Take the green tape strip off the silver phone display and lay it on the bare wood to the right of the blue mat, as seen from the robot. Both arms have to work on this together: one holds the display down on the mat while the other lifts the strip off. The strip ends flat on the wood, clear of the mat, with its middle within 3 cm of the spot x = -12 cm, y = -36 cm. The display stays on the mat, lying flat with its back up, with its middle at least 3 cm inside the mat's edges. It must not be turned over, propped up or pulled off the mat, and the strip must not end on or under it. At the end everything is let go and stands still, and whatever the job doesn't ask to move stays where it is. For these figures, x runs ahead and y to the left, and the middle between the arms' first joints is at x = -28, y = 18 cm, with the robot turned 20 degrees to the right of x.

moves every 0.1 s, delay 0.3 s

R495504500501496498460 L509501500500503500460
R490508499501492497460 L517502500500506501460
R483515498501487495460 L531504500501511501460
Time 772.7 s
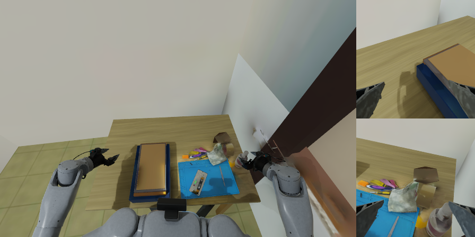C549 R587702354471557577593498537082e600692232 L394705360536558573590500456083e374683237

R480519498501483494474 L539505500501514501460
R474524497501479492487e503490508 L551508499501519501462
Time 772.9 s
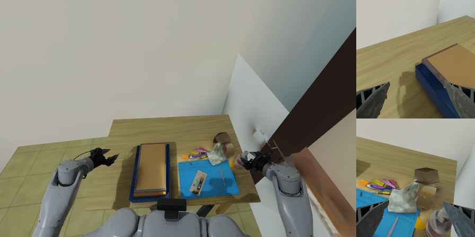C549 R586702354469557576591496541059e600692232 L396705360537558572589500454060e374683237

R472526497501477491500e505490513 L559509500501522502478
R470528495500475490500 L564510499501523502500
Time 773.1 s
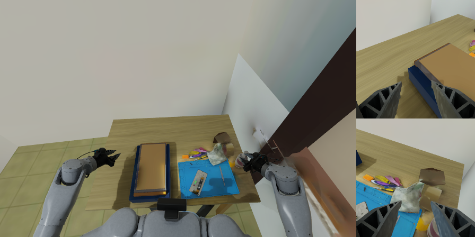C549 R582705354463557573586491550032e601691233 L403706359543558570585501447030e373683239

R469528495500474490500 L567511499502524502500
R469528495500475491500 L567512499501524502500
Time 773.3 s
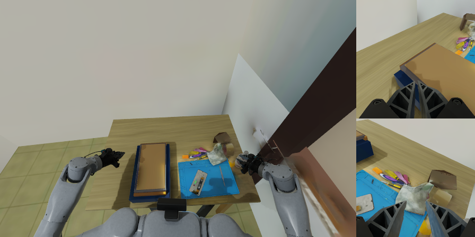C549 R577709354456559568576485563024e602689235 L413707359551558564577503436002e372683243

R469528494499475491500 L568513498501525502500
R468528493499474490500 L568514498501525502500
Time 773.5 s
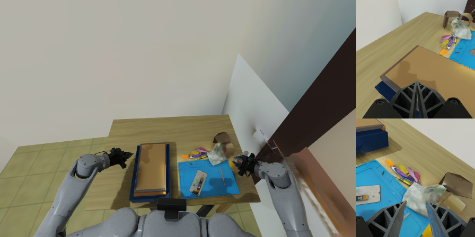C549 R571714353449562559562479576024e603688238 L426709359560558555565505424000e370684249

R468527494499474489500 L567515498501525501500
R468526493499474489500 L566517498501525501500
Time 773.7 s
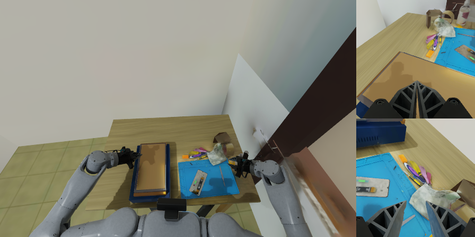C549 R565720351444566550546475585024e605688243 L439712358567559545551507414000e368687259

R467525492499474489500 L566519498501525501500
R468526492499474488500 L565522498501524501500
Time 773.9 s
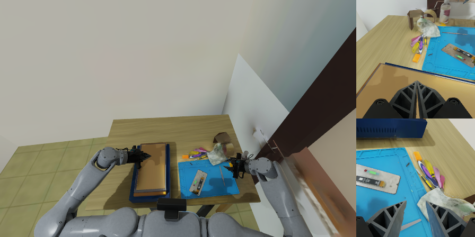C549 R559726350441571539527472592024e606688249 L452715358573560533535509407000e367690270

R467526491499474488500 L564523498501524501500
R466525490499474488500 L563525497501525502500
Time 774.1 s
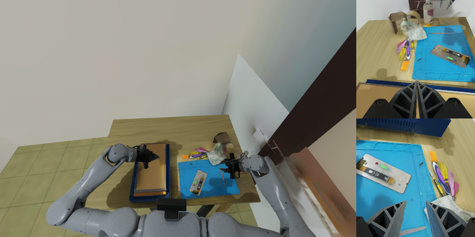C549 R553731349441576527507471596024e607689256 L465719357577560521519510402000e369694284

R467526489499473487500 L562527498501525502500
R467526489500473487500 L559531498501524502500
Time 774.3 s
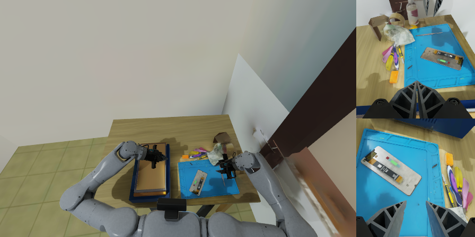C549 R548736347445582516488472595024e608691264 L478724357579561508502511401000e375698297

R466526489500474487500 L557535498501524502500
R466526488500474486500 L554539497500524502500
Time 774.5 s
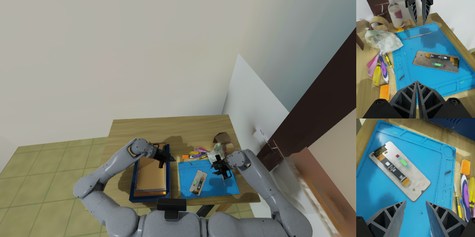C549 R542741346451587507468475591024e607692272 L490729356578562495484513402000e382701309

R466526487501473486500 L551542498500523502500
R469523488502475487500 L542542498501521502500
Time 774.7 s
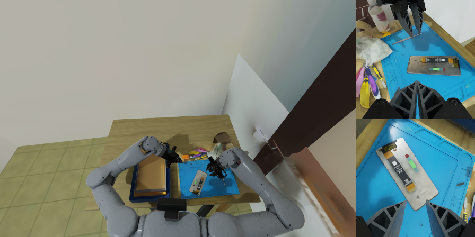C549 R536747344460592499450479584024e605694282 L501736356575564483467514407000e393703320

R472520489501477489500e477491540 L536541498501519503500
R477516491501481491500e479485533 L526535499500512502500
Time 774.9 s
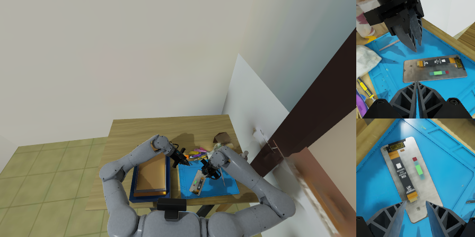C549 R531752342471595493434486574024e602696291 L512744355570565470451514414000e405706328

R484512495503485491500 L521529499500506501500
R488508496502490494500 L511521499
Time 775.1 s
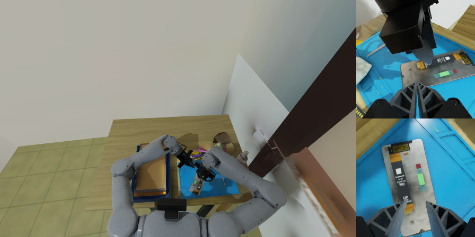C549 R525757340481598489422492561024e598696299 L519752355564566461438514422000e417707332

R491506495501493496500 L507514498
R496503498501496498500e494488507 L503506500e503496502
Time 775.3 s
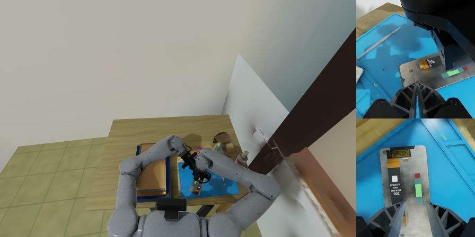C549 R521761339489599489414496552024e594694306 L525759355561567457433514427000e425709334

R498501499e497488503 L502503499e501495502
R501499502
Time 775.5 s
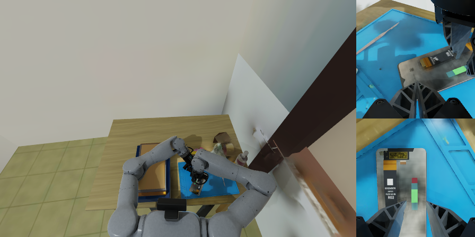C549 R519762338494599489411499546024e591693309 L526762354560567456432513428000e428710335

hold
hold
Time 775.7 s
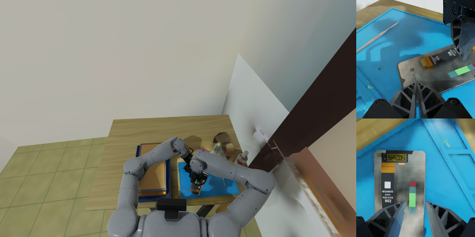C549 R518763337495599489410500544024e590692310 L527763354560567455432513428000e429710335

hold
R500501498 L501500500
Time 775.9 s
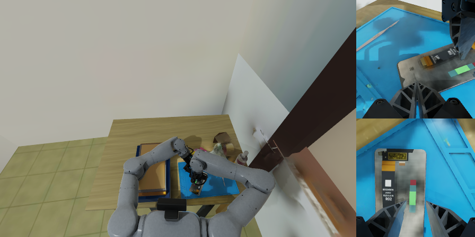C549 R518763337495599490410500544024e590691311 L527764354560567456432513428000e429709335

R501504497499501500500 L502502499
R502506496 L503504498
R503508496e501488498 L503506498
R503508496e501484498 L503507497
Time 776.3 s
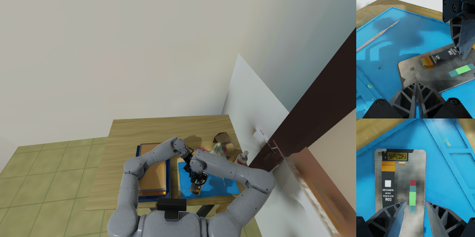C549 R518763337495599489410500544024e590691310 L527764354560567456432513428000e429709335

R504504500 L502506498
R501504500 L501506498
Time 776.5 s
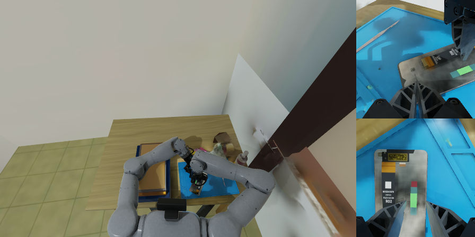C549 R519764337494599489410500545024e590690310 L528764354560567456432514428000e430710335

R500505500 L501507499e501497501
R500504500e499493501 L501505499e501496501
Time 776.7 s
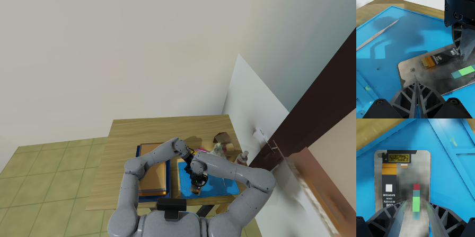C549 R519766336495599489411500545024e590688310 L528765353560567456432514428000e430710335

R500503500e499492500 L498505500
R501502500 L498505500
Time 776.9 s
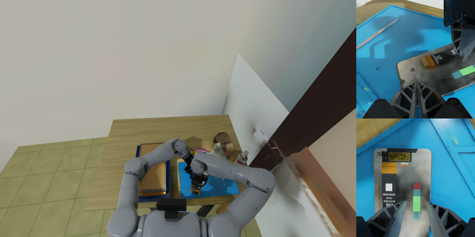C549 R519767336495599489411500545024e590687310 L529766353560567456432514428000e430710335

R501501499 L498505500
L498505500
